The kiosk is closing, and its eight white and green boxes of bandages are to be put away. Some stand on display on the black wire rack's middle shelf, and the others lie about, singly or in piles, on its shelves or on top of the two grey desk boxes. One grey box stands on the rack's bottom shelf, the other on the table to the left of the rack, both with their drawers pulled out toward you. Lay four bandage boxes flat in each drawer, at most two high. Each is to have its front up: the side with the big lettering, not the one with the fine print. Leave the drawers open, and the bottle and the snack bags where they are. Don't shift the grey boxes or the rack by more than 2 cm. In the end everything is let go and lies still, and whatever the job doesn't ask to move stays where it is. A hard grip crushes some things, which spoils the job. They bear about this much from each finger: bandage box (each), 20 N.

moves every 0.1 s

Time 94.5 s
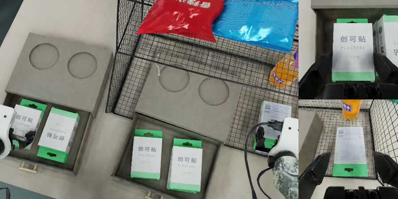C569 R579717311517566573597499477081e578673235 L419725315516580558597499475071e422682247

R499502499e499508498 L493512498501499502500
Re499509498 L493511498
L493510498501499502500
R502497501 L493508497
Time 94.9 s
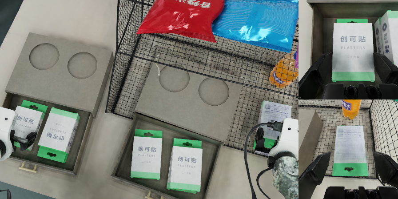C569 R579718310517567572597499477081e578675235 L419728315517578560597498475071e422684246

L493505497
L493503497499499503500
L493504496499499503500
L493504496499499503500
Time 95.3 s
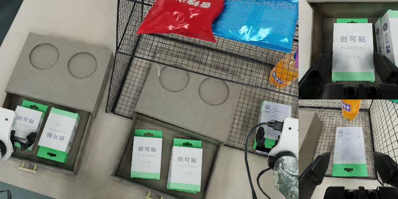C569 R579717311518566573597499477081e578675235 L418728315516578560597499475071e422685246

R499502499 L493503496499499503500
L495502497
L497501499
hold
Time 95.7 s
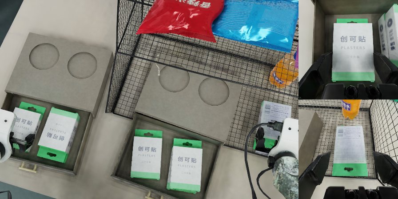C569 R579718311517567572597499477081e578675235 L417729314514579560597501475071e422685245

hold
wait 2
R499505503502500500500
R499509505504500499500
R500508505505500499500
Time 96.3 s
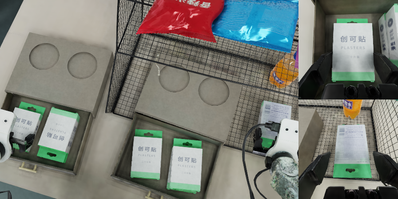C569 R578720311517566573597500477081e578677235 L417729314514579560597501475071e422685245

R502507504503500499500
R502507504
R502508504
R503507503
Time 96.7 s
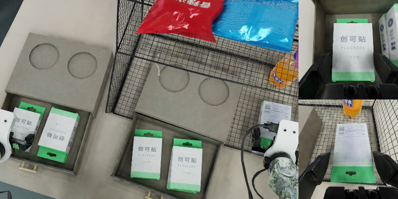C569 R578723312517564575597500478081e577679236 L417729314514579560597501476071e422685245

R503507503
R502504503
R501502502
hold
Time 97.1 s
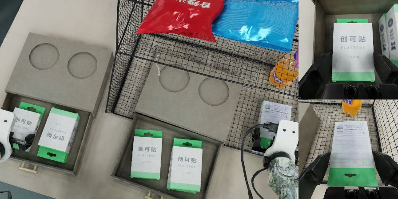C569 R579725313518564575597500477081e577680236 L417729314514579560597501476071e422685245

R500499502501500499495
R500499502501500499495
R500499501501500500490
R500499501500500500490
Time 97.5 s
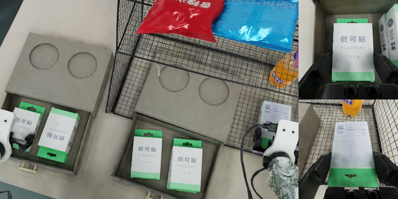C569 R579725313518563575597499478073e577680236 L417729314514579560597501476071e422685245

R500499501500500500490
R501499500500500500490
R500501499500500500495
R500501499500500500495
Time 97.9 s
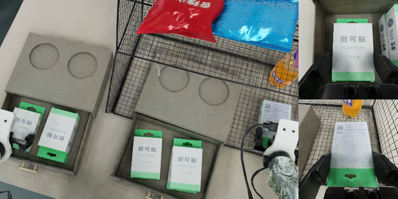C569 R579724314518563575597499478071e577680237 L417729314514579560597501476071e422685245

R500501499500500500495
R500501499500500500505
hold
hold
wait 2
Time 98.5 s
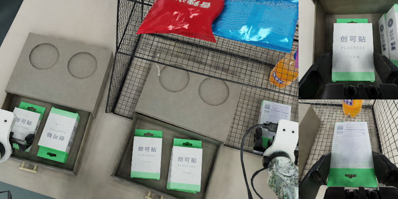C569 R579725313518563575597500478071e577680236 L417729314514579560597501476071e422685245

R496491500502499501500 L500500500500500500514
R492483500504498503500 L500500499500500500511
R480477500509496507500 L500500500500500500507
R471476501513494511500
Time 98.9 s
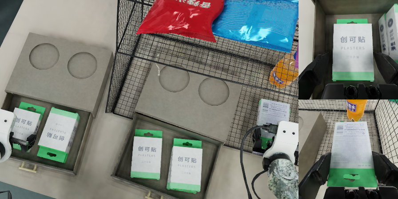C569 R577721313514561578598503480071e578679234 L417729314514579560597501476081e422685245

R470478501513494511500 L499496496
R475480503512494509500 L498491493
R478483502511495508500 L499478491
R480485501510495508500 L500467492
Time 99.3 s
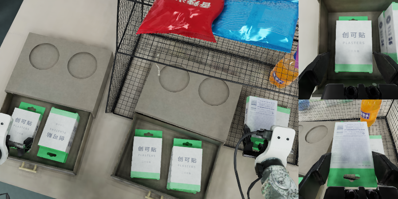C569 R567715312501550587598517489071e578680230 L415725311513580559597502477081e421683243

R476482500511494510500 L514464496502504492500
R472480500513494511500 L527467499502506485500
R478484500511495509500 L525476501502505486500
R475482500512494510500 L527480499502506485500
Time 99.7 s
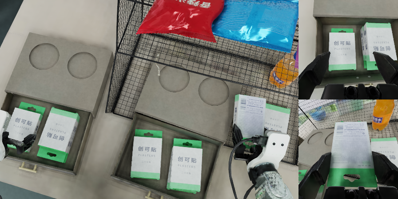C569 R559711312490539592595530497071e578682227 L422716311526576560595490472081e421680242

R469480498514493511500 L532481499502508482500
R463477496516492514500e494519493 L538479499503509478500
R463475496517491514500 L539480499503509477500
R465474496517491514500 L539481498503510477500
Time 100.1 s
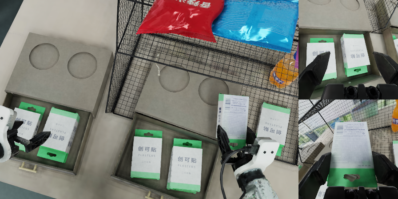C569 R548706310479523595590543510071e576686225 L433710311546566559589472463081e421680243

R466474495517492513500 L538482497503510478500
R466476493516492513500 L538484496502510478500
R466477492515492513500 L538484496502510477500
R467480491514492513500 L538484496502511477500
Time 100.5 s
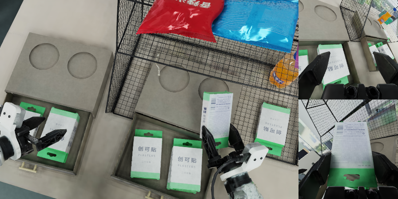C569 R536696309467498595579554528071e572694225 L447703311570546555572450451081e422684245

R468481490513492512500 L538484495502511477500
R470483490512492511500 L537484495501511478500
R471484490511492511500 L537484494501511478500
R473486490510493510500 L537483494501511478500
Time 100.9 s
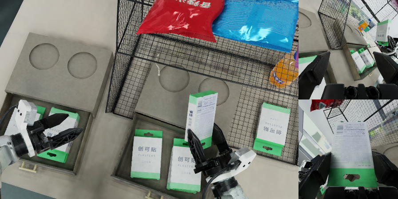C569 R526690306462479590568560543071e568699226 L460698311585524548550436442081e425689248

R474487491509494509500 L537483494502511478500
R476488491508494509500 L537483494502512478500
R477489491508494508500 L536483494502512478500
R477489491508494508500 L536482493502512478500
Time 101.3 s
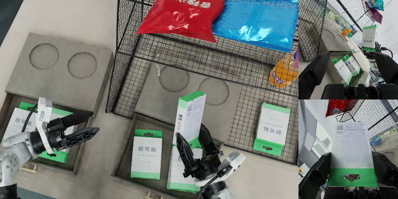C569 R520686304460468586560561551071e563703227 L471693310592502539528429436081e429695251

R477490492507494508500 L535482493501512478500
R478489492507494508500 L535481493501512478500
R478488491507494507500 L535481493501512478500
R478488491507494507500 L535481493501512478500
